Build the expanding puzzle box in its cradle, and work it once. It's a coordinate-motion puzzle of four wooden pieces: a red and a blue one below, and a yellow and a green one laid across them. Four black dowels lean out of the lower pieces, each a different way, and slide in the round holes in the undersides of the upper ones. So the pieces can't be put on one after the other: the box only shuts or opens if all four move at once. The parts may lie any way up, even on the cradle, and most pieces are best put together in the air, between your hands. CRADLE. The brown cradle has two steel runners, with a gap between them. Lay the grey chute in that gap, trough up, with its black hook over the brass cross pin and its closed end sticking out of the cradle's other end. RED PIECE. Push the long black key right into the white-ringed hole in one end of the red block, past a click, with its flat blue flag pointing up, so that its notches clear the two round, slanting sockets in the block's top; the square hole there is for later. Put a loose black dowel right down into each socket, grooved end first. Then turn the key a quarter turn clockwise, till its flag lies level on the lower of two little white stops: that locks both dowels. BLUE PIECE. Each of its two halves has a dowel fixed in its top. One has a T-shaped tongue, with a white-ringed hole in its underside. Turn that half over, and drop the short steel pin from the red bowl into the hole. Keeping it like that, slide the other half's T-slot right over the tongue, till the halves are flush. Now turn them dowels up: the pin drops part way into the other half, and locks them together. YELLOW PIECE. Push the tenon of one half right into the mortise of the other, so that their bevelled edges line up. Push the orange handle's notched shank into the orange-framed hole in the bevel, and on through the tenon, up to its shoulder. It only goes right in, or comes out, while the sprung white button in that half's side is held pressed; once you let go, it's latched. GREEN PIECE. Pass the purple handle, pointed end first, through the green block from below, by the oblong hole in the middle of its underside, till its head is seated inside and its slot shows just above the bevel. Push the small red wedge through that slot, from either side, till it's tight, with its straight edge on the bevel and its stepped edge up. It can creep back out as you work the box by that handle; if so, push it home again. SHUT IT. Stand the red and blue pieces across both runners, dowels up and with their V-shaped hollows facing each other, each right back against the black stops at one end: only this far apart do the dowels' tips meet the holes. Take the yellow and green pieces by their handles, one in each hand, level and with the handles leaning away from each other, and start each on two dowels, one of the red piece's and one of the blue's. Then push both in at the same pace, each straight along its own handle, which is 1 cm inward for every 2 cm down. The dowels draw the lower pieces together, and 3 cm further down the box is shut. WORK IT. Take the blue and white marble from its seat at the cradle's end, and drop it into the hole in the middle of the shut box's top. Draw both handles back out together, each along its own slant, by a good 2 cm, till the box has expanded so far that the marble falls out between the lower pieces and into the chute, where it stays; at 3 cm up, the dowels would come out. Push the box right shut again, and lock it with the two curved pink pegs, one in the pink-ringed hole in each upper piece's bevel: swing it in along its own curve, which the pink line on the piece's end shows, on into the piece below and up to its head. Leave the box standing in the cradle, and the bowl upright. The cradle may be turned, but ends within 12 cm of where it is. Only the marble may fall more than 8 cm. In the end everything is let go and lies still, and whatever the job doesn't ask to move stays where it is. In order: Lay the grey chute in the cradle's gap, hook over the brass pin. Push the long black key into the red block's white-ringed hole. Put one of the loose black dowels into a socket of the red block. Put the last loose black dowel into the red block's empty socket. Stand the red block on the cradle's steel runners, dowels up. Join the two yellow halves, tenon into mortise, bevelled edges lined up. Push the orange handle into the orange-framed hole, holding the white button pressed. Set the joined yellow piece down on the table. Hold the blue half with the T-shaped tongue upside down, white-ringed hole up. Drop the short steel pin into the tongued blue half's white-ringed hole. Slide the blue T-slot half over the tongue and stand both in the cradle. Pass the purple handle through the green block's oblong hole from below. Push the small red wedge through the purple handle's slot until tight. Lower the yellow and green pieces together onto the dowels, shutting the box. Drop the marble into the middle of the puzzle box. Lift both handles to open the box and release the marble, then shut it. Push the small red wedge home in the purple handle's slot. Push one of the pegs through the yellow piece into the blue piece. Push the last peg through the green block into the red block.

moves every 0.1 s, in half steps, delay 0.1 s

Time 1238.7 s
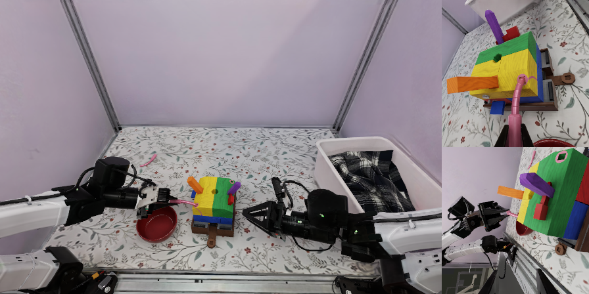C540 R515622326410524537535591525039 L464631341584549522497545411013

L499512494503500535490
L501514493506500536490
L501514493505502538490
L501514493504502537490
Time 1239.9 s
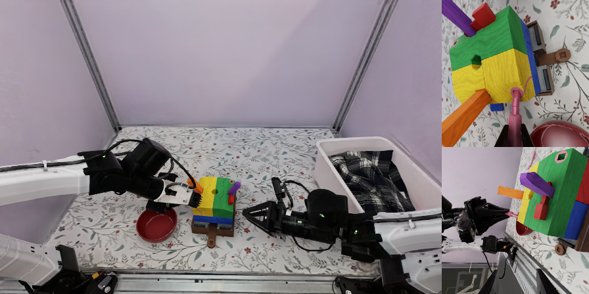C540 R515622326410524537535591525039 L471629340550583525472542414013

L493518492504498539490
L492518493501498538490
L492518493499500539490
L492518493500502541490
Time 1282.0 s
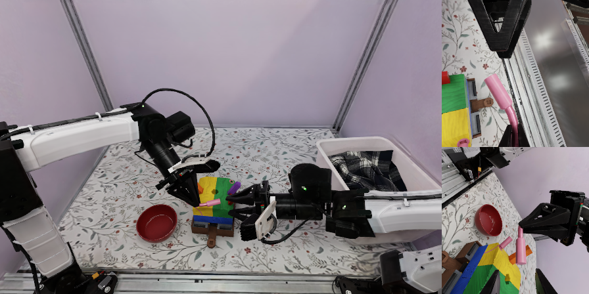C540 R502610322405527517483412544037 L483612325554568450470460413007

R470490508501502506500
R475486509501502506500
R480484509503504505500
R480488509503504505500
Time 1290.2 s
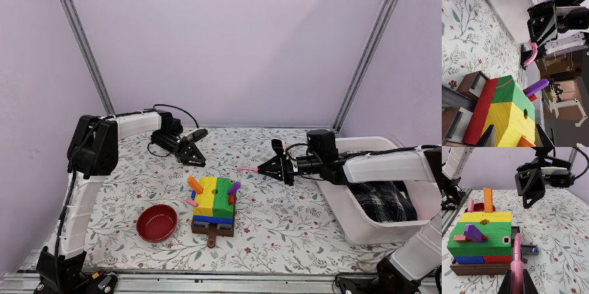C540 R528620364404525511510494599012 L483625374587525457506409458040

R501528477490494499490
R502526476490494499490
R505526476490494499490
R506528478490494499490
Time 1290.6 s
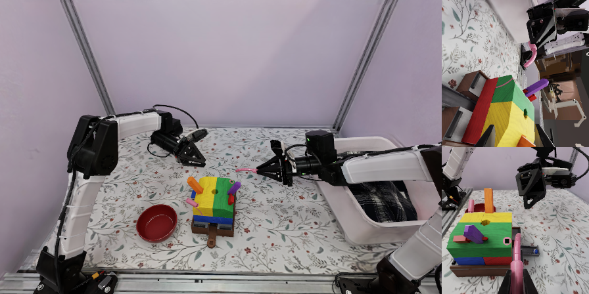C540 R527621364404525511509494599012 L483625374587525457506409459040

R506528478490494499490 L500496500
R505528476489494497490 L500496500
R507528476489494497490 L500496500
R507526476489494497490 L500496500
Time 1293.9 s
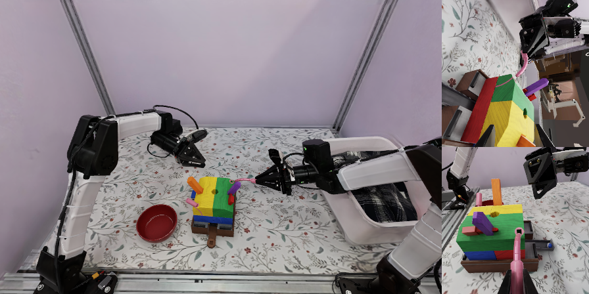C540 R526627359403524505506503600012 L483626374587525457506409460040

R487496510506502506490
R489496509505502504490
R491494508505502504490
R493496508
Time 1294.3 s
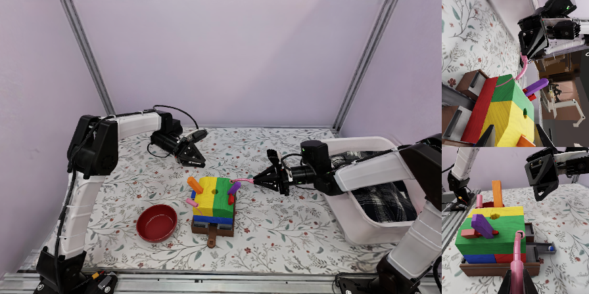C540 R524628359403523505505503600012 L483625374587525457506409460040

R496496509
R498498508
R498496508
R498498508
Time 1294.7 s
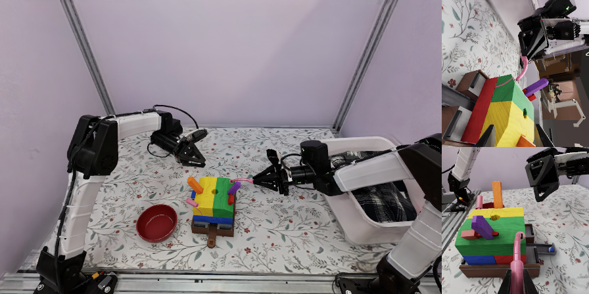C540 R524627359403522505505502600012 L483625374587525457506409459040

R498496508
R498498508
R498496508
R498496508
R498498508
R498498508
R498498508
R498498508
R498498508
R498498508
R498498505
R498498505
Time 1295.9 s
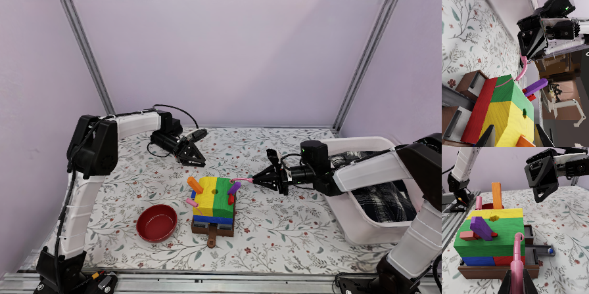C540 R524627360402522505505502600012 L483625374587525457506409459040

R500500504
R500500504
R500500504
R500500504
R500500504
R500500504
R500500504
hold
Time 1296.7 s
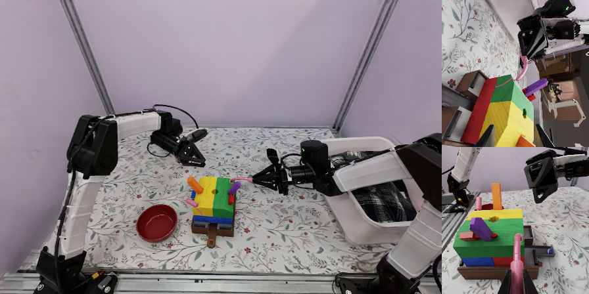C540 R524627360402521505506502600012 L483625374587525457506409459040

hold
hold
hold
hold
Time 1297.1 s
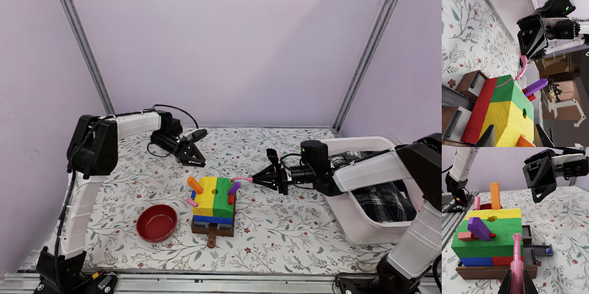C540 R524627360403522506507501600012 L483625374587525457506409459040

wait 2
R497500499
hold
R496502500
R496504500
R497504502
R495504503
R495504503
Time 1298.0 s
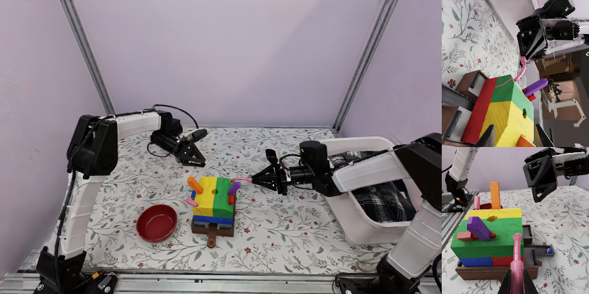C540 R523628360403522506507502600012 L483625374587525457506409459040

R492506502501500497490
R490506503
R489508501501500493490
R487508501501500493490
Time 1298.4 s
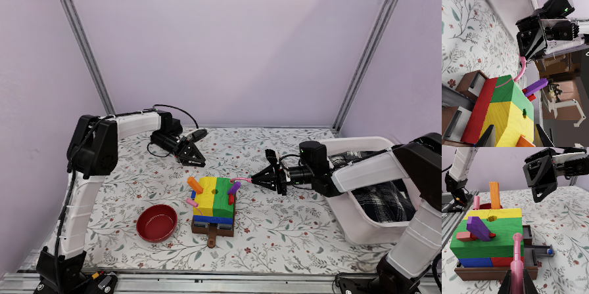C540 R523628360403521506507501600012 L483625374587525457506409459040

R487508501498500492490
R500500500500500500490
hold
hold
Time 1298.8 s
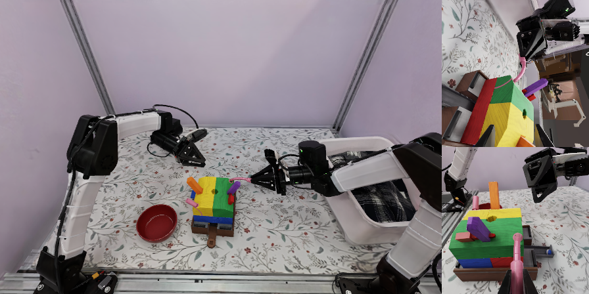C540 R523628360403522506507501600012 L483625374587525457506409459040

hold
R501502502
R503502505
R501502506
R501502506500498500490
R500504509
R499504510
R495506507499496498490
R491508505498496497490
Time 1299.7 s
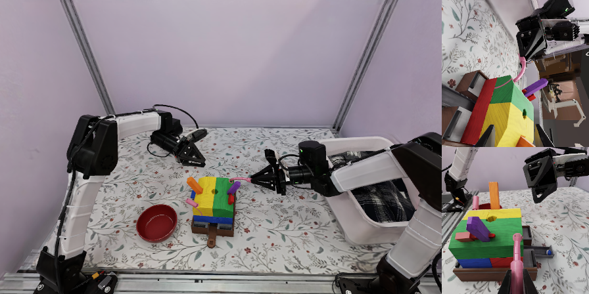C540 R523628361402521506506500600012 L483625374587525457506409459040

R490508506499496494490
R500500500500500500490
R500500500
hold
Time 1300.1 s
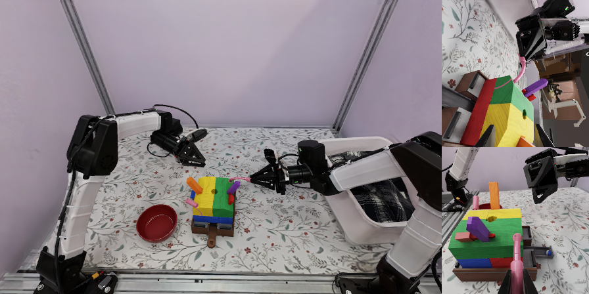C540 R522628361402521505505500600012 L483625374587525457506409459040

hold
R503500501
R506500503
R510496501497498499490
R513494502496498497490
R515492503493494495490
R517490502488490491490
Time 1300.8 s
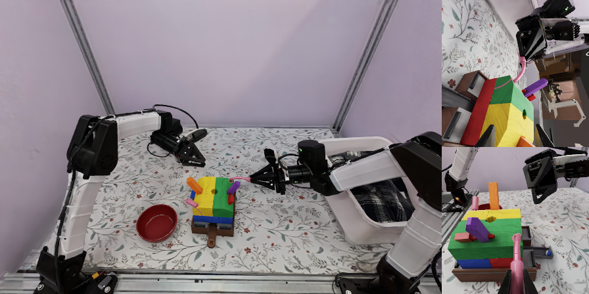C540 R522628361402521505505500600012 L483625374587525457506409459040

R515488503488488491490
R512484505491488491490
R509488500493490495490
R505492497496492497490
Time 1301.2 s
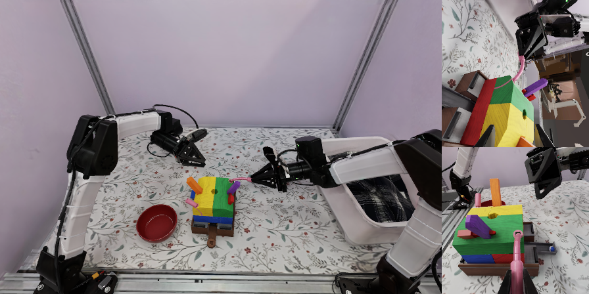C540 R523628362403526500501506600012 L483625374587525457506409459040

R504494495497494499490
R504494495
R504494495
R504494495
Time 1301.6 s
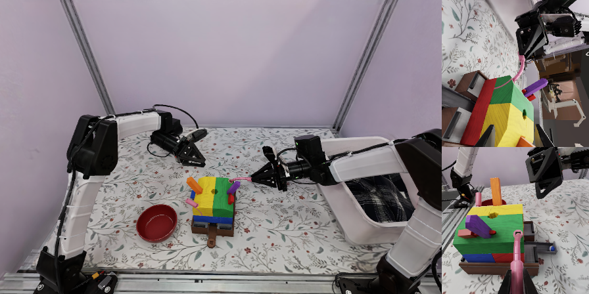C540 R523628362404526499501505600012 L483625374587525457506409459040

R505494497
R504494495
R503494498
R503494498
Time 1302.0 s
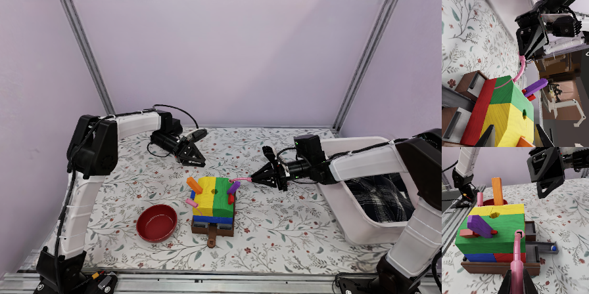C540 R523628361404527498499506600012 L483625374587525457506409459040

R503494498
R503494498
R503494498
R503494498
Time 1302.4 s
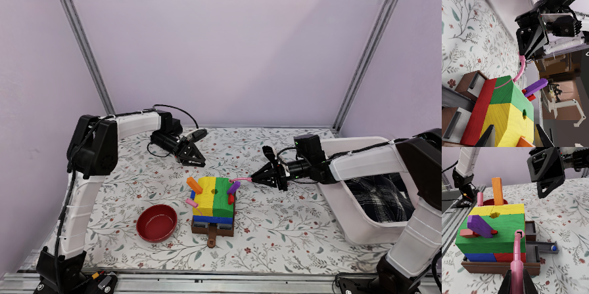C540 R523628361404527498499506600012 L483625374587525457506409459040

R502494499
R500496500
R500496500
R499496498
